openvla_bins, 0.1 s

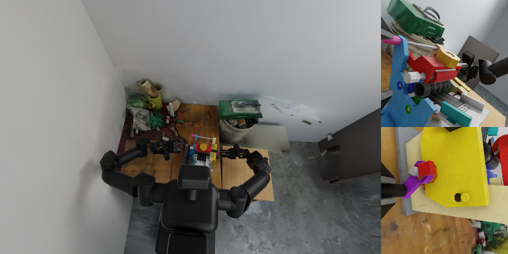R 265 227 1429, -90 7 43, 20 -81 55, 19. L -64 142 1279, 93 -5 37, -13 88 46, 63. Camera 1424, 2 -47 -88

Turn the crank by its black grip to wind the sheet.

129 122 124 128 128 128 33 128 128 128 128 128 128 152
